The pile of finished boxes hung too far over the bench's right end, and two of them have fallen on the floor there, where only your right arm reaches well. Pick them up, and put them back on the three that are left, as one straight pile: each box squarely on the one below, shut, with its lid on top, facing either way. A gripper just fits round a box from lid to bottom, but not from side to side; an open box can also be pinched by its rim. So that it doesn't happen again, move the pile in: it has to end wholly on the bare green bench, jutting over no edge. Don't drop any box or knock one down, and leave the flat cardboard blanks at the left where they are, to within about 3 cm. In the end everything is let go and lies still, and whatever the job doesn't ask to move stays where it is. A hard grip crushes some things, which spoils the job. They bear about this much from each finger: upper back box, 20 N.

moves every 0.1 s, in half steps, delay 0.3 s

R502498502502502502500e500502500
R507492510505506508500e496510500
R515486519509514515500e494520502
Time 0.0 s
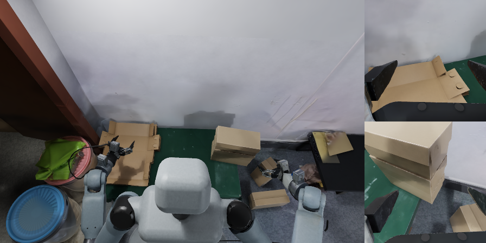C558 R620772359469556577593503535102e611742218 L430773396532528590594500467101e409781242

R526480528513520521500e490528503
R534480532516526529500e486538503
R544480535518530535500e482546507
R554486534519534541500e481552509
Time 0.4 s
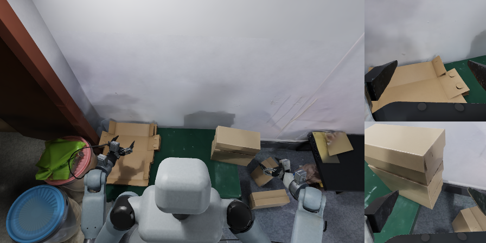C558 R624769364472546584596512525102e609747218 L430773396532528590594500467101e409781242

R560494534517536547500e479556513
R562506532515538551500e477562518
R560522528512536555500e475564522
R552538527508532560500e476566526
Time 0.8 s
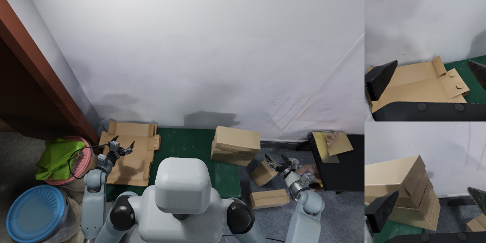C558 R633766370482529594593536507102e606755220 L430773396532528590594500467101e409781242

R544554527504530564500e476566532
R528566530502526564500e476564534
R508574534500520562500e476562538
R488576537498512562500e477558540
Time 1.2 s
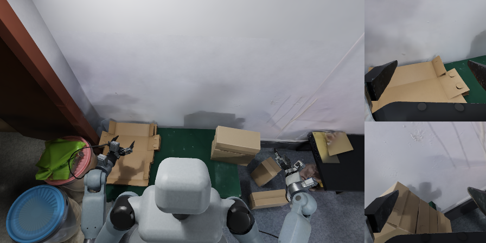C558 R645772376496518598569572489102e601767225 L430773396532528590594500467101e409781242

R470574538496506558500e479554542
R461568539496502552500e479548540
R450558537497500546500e480542537
R448548536497496540500e484534533
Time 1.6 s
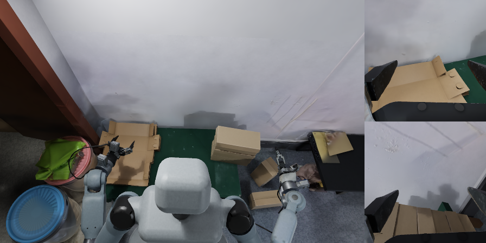C558 R643788382499519598529594482102e597779232 L430773396532528590594500467101e409781242

R452536529496494532500e488528529
R463524523498496524500e492520523
R477512514499498514500e493512513
R490506507e496504504
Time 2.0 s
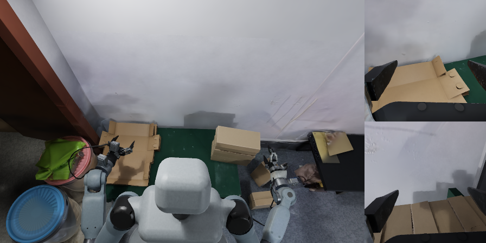C558 R633798389491521597501598479102e594786238 L430773396532528590594500467101e409781242

hold
hold
hold
hold
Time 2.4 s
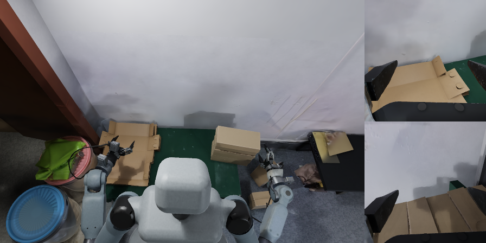C558 R630799391488521597495598479102e593787240 L430773396532528590594500467101e409781242

R484500505
R469500510
R455498513500496500500e525474482
R455496515e541462477
R453504509498494498500
R451504509
R457500513500494500500e526480494
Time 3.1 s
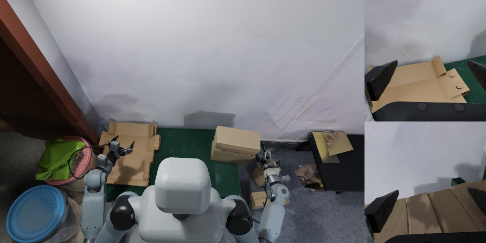C558 R624799393488520597495598479102e594786239 L430773396532528590594500467101e409781242

R457500517500492500500e538474497
R457502517498492498500
R455502517500492500500
R455498519500490500500e527488510
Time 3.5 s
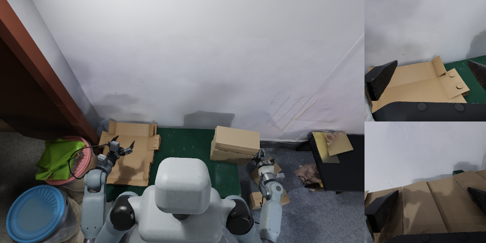C558 R616799396485520597496598479102e599782238 L430773396532528590594500467101e409781242

R455498519500490500500e535482512
R455500517500490498500
R455502517500492500500
R457498519500492500500
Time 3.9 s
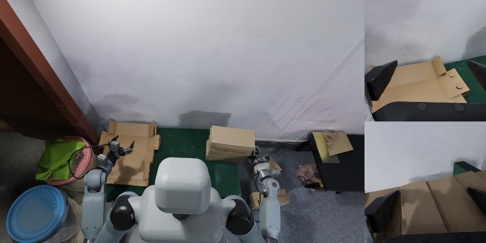C558 R608799400480520596497598479102e603781240 L430773396532528590594500467101e409781242

R457496519500490500500e527490518
R457496519500490498500e531488520
R457500517500490498500
R455500517502488500500
